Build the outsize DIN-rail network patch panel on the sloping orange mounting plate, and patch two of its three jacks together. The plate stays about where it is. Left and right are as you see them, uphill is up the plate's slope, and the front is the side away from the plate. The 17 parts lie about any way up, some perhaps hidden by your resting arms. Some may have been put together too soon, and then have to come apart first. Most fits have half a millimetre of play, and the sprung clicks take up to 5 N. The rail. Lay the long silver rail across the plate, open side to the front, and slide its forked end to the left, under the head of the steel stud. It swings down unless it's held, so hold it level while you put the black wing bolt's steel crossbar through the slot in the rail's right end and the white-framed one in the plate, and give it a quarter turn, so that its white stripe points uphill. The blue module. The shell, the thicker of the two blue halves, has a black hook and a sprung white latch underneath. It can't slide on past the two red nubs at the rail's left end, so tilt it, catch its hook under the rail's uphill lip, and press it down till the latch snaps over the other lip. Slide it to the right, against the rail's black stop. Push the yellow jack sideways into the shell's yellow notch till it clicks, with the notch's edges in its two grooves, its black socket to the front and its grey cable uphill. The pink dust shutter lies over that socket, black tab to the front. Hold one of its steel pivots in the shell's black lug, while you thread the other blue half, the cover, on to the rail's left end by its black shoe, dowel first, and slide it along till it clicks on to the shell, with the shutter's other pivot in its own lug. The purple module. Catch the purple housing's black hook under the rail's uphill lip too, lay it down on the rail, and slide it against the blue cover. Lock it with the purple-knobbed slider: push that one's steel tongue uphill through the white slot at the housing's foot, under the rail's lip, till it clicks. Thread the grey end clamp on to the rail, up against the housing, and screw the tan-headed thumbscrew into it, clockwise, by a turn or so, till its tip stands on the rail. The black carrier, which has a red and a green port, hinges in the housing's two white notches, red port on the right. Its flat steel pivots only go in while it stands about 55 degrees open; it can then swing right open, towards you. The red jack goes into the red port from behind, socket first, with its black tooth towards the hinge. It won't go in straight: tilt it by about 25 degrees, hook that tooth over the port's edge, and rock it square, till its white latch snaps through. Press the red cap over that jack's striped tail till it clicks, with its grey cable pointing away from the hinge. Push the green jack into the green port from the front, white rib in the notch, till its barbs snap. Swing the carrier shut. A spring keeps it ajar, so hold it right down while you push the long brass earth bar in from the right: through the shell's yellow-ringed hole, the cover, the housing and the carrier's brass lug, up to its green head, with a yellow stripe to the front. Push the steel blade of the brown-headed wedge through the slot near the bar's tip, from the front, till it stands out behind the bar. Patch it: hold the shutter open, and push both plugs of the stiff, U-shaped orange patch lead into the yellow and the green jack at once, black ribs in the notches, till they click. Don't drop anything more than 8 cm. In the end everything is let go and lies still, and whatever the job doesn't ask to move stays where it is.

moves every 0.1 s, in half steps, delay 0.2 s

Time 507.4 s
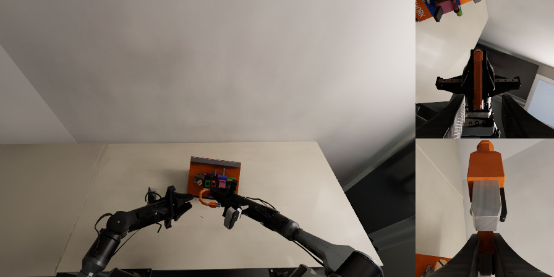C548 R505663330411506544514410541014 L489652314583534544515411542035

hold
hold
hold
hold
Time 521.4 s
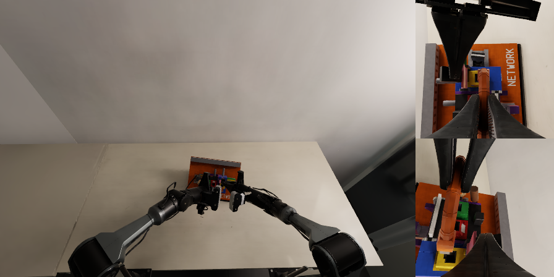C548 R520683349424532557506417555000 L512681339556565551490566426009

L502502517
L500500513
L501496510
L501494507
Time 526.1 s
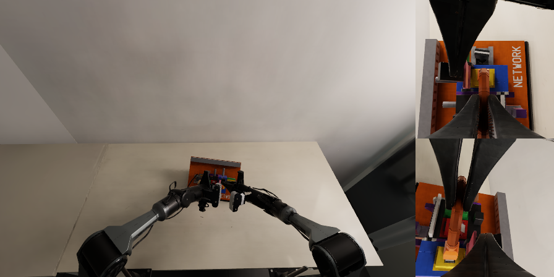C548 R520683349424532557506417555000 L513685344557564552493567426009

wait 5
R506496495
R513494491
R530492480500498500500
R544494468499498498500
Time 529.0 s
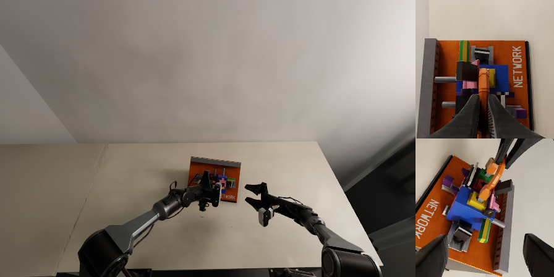C548 R545686339421534551484408536070 L513686344557564552493567426009

R496506493
R496504495
R499504498
hold
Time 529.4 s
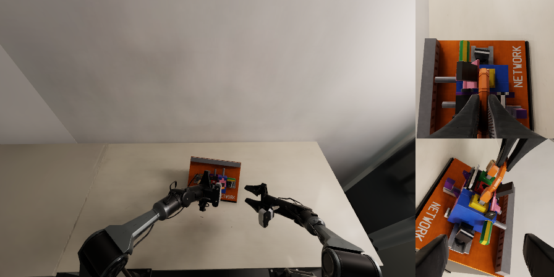C548 R545686338420534550484408537070 L513686344557564552493567426009

hold
L503500500
L507502502502500499492
L505506506
L503510510
L503510510
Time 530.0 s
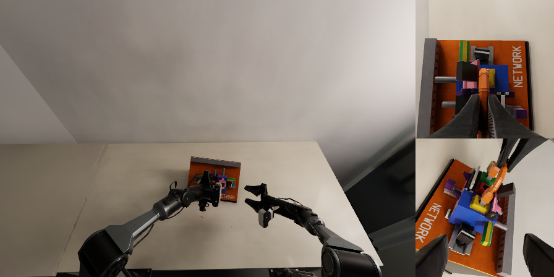C548 R545687338420534550485408537070 L513686344557564552493567426009

L503512513
L503512513
L505510512
L502508509
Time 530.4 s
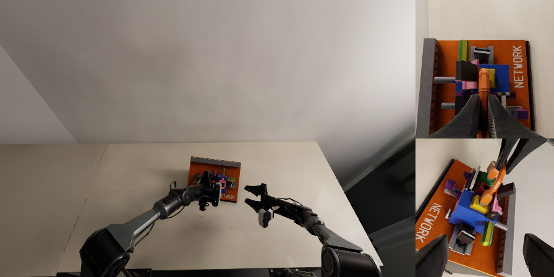C548 R545687338420534550485409537070 L513687345557564552492567426009

L502504506
L504504505
L504504505
L502504506
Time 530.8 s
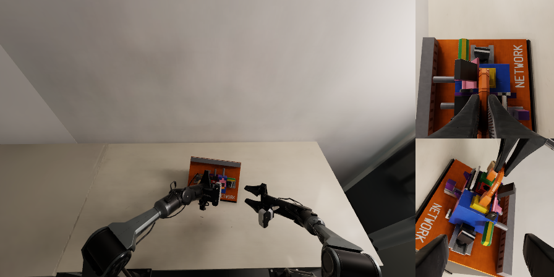C548 R545687338420534550485409537070 L513687346557564552492567426009

L502504506
L501504504
L501502504
L501502504
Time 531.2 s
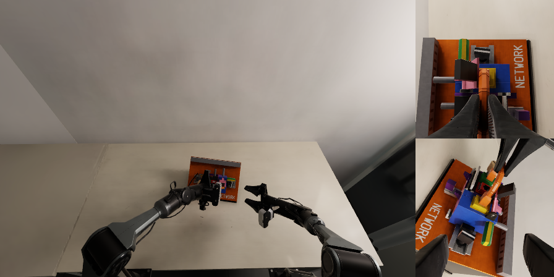C548 R545687338420534550485409537070 L513687346557563552492567426009

L500502506
L500502506
L500502506
L500502506501496502522
L500502506501496502522
L500500506503498500516
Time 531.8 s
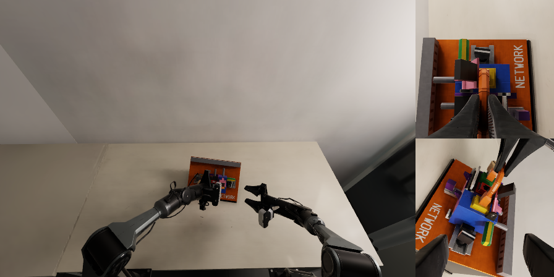C548 R545687338420534550485409537070 L513688346557564552493567426011

L501486502
L503482497
L500486497
L500488497
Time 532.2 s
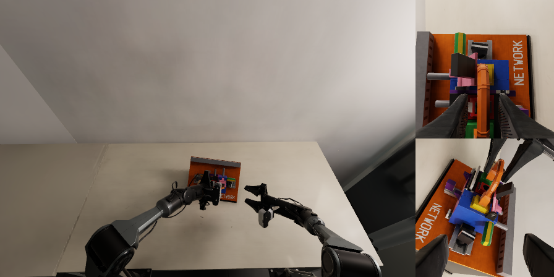C548 R545687338420534550485409537070 L513690347555565552493567426029

L500490497
L500494497
L500496497
hold
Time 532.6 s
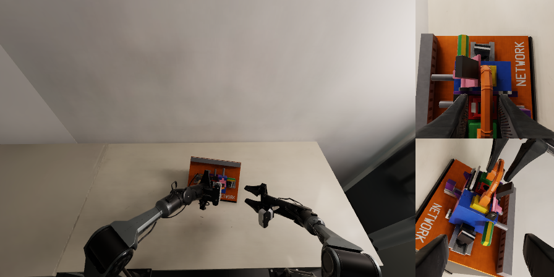C548 R545687338420534550485409537070 L513689347556564553493567426029

hold
hold
L493492492
L490484485
L468476478492496499500
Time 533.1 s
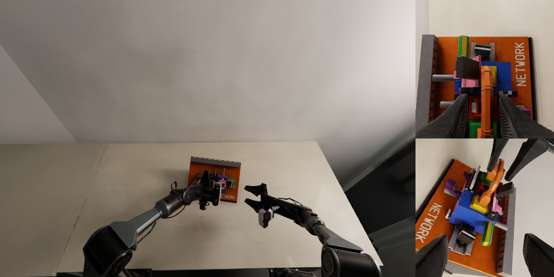C548 R545687338420534550485409537070 L513688347556563553493568427029

L450474472486494499500
L417496474461480494512
L393516483440464488512
L385542483422454477517
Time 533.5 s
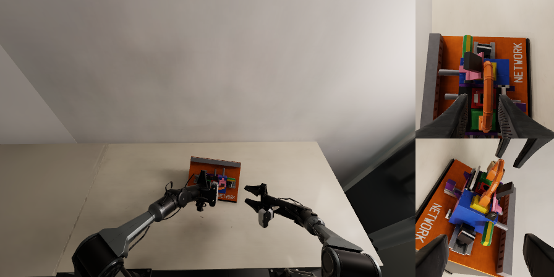C548 R545687338420534550485409537070 L510684344557563553495567426029

L388556475413450469512
L406556467414450455517
L423546466418450447511
L437526475428450435513
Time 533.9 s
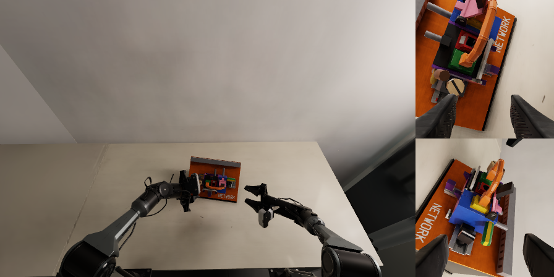C548 R545687338420534550485409537070 L489689342553575540525531408054

L444508487436450428508
L447488503449448420500
L445472516461448418500
L453468522475456431500
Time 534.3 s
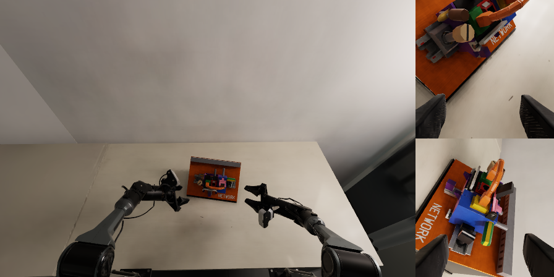C548 R545687338420534550485409537070 L477692339567567532556483419069

L460468521486466446500
L478480511493482467500
L494490502496496483500
L502498496497502490500
